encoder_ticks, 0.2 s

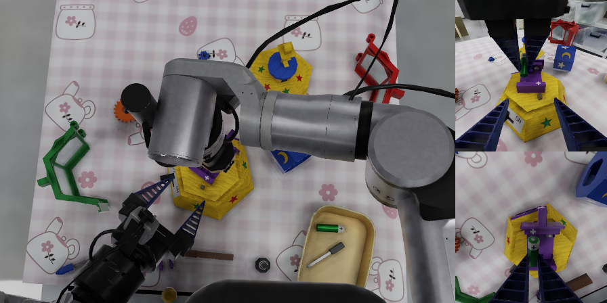R joints -98 -17 83 -76 -86 79 27, 347 60 89, 9 -7 -99, -56 -83 1, 14. L joints -34 65 -102 -126 -74 60 -26, 280 91 77, 78 -57 -28, -59 -81 0, 69. Camera 162 15 968, 21 1 -98, 3 -100 0
938,1854,2992,1182,1075,2943,2350,14,1661,2791,886,617,1212,2726,1748,69

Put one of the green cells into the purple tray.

938,1855,2992,1182,1075,2943,2350,0,1675,2793,899,617,1208,2719,1754,70
